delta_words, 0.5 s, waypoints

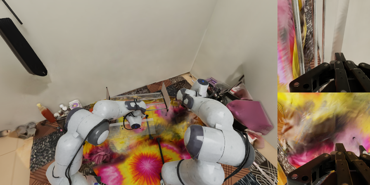R 399 896 609, 0 100 9, -100 0 -5, 1. L -20 963 750, -2 32 95, -6 -95 32, 2. Camera 1131, 1 75 66, 100 -1 0

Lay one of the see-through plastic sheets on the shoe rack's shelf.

R close 1 L left 3 down 18 away 21 tipright 2 close 2
